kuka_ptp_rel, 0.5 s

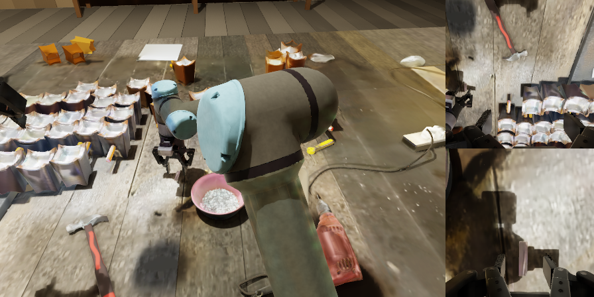R joints 110 -48 77 -119 -90 33, 635 68 26, 0 0 -100, 21 98 0, 51. L joints 72 -126 112 -102 -83 -15, 375 357 415, 45 -1 -89, 1 100 0, 87. Camera -122 3 713, 78 -10 -62, -13 -99 0

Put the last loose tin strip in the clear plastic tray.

R: PTP_REL {A1 0.00, A2 0.67, A3 0.36, A4 -1.05, A5 -0.01, A6 0.00}
R: GRIP(46.4)
